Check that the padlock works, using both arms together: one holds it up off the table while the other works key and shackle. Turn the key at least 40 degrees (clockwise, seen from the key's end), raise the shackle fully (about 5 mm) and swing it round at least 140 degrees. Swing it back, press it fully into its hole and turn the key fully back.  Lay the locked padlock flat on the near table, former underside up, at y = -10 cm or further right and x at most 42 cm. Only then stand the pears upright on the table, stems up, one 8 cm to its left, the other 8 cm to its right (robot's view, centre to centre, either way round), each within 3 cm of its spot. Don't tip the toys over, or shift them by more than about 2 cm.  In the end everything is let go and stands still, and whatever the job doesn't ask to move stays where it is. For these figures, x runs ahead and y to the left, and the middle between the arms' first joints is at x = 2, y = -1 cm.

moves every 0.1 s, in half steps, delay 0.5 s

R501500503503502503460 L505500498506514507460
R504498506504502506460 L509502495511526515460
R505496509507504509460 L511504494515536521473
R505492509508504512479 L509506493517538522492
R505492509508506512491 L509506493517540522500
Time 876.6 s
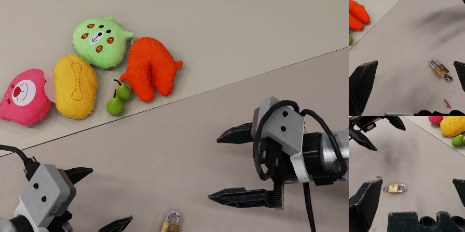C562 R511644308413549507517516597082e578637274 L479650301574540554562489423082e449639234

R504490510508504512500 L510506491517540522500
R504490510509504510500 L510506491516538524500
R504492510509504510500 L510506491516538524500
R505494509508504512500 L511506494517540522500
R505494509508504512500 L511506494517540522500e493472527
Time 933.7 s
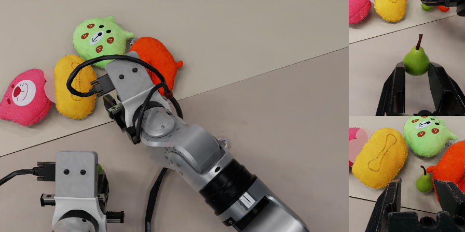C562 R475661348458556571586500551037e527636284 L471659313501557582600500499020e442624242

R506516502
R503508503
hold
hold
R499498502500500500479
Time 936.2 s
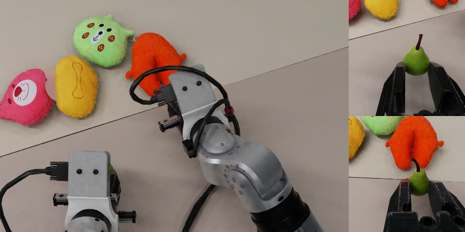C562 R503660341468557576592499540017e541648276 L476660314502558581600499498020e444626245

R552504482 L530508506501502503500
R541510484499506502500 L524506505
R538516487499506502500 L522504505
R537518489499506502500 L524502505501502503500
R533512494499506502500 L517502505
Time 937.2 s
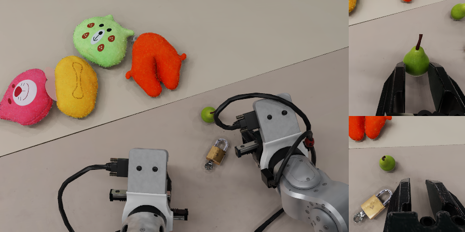C562 R528662333474557578595499532017e556654265 L493664316505559581600499495020e454633252

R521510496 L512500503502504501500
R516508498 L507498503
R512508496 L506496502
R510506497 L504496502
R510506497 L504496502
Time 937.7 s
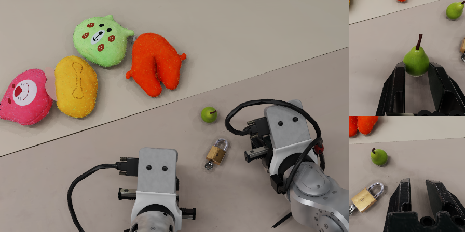C562 R531664331475556579595500530017e559654262 L495665316505558581600500494020e455634254

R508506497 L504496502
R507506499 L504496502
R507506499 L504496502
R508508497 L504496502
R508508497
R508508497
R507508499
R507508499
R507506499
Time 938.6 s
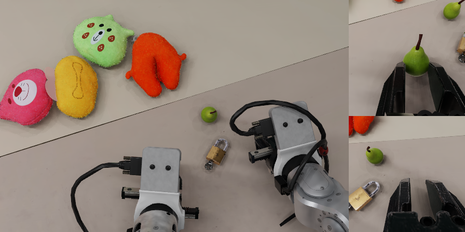C562 R532664331476556579596500529017e559654262 L496665317506558581600500493020e456634254

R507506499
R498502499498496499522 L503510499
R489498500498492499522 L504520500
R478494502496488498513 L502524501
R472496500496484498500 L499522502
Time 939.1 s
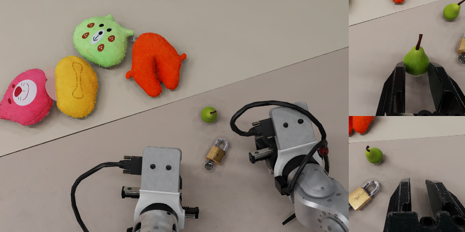C562 R532664331476556579596500529017e559654262 L496665317506558582600500493020e456634254

R470498499494484498500 L499518502
R470500499494482498500 L500518500
R468500500494482498500 L498512499
R472502500494482498500 L498508499
R470502499494484498500 L498506499498498499527
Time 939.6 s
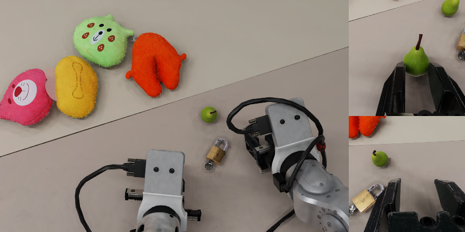C562 R529662332472556578594500534038e559653264 L497667317506557582600501492020e457635254

R470502499494484498500 L498506499498498499527
R470504501494484498500 L497490481498498499517
R471504501494484498500 L495474464
R483506500494488500500 L497454449
R492506499496494500500 L495448453
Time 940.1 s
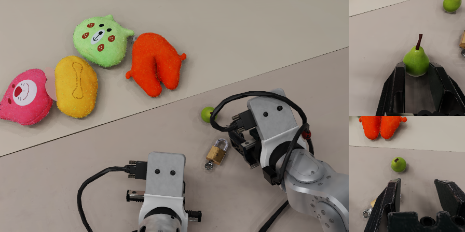C562 R522660333463557573589499546038e559652269 L497669317506557582600501492029e457635253

R501506498 L497452460
R500504500 L500470474
L499472482
L494474487
L493472486
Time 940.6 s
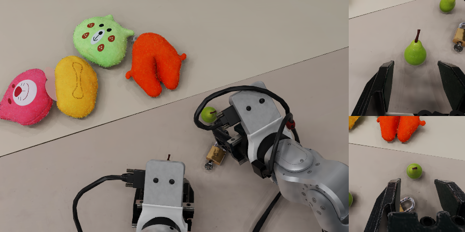C562 R517660333456559568584500555038e558650273 L496663311506557582600501493046e455634252

L494478487
L494482489
L493484491
L493486491
L495486491
